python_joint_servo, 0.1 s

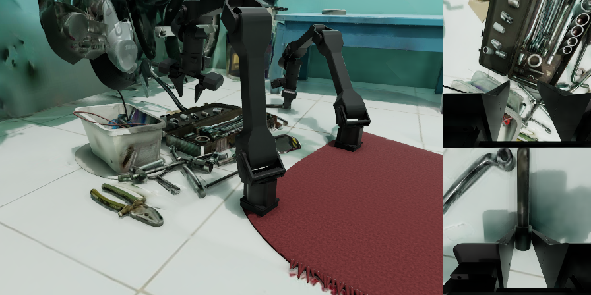R joints -33 133 105 -59 -5 -66, 391 -468 15, 9 4 -100, 54 -84 1, 23. L joints -18 100 90 -63 0 51, 368 114 169, 27 -8 -96, -90 -37 -22, 47. Camera -348 712 409, 64 -66 -40, -72 -70 0
right.servo_j([-0.583, 2.326, 1.837, -1.032, -0.086, -1.152])
right.gripper.move(0.023)
left.servo_j([-0.314, 1.748, 1.572, -1.107, -0.007, 0.896])
left.gripper.move(0.047)

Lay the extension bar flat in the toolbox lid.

right.servo_j([-0.585, 2.306, 1.866, -1.078, -0.086, -1.154])
right.gripper.move(0.000)
left.gripper.move(0.048)
